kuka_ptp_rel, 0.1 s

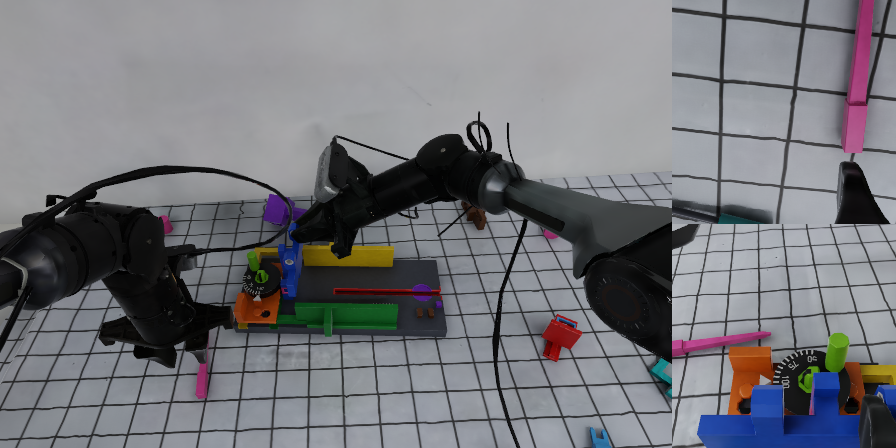R joints 29 134 -111 65 55 -93, 433 101 138, 4 85 -52, 100 -6 -2, 12. L joints -10 91 -55 0 58 -18, 270 245 88, -2 1 -100, 13 -99 -1, 32. Camera 24 39 577, 69 2 -72, -1 -100 -4

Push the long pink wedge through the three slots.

R: PTP_REL {A1 -0.04, A2 0.00, A3 0.04, A4 0.05, A5 0.01, A6 -0.09}
R: GRIP(0.0)
L: GRIP(30.9)
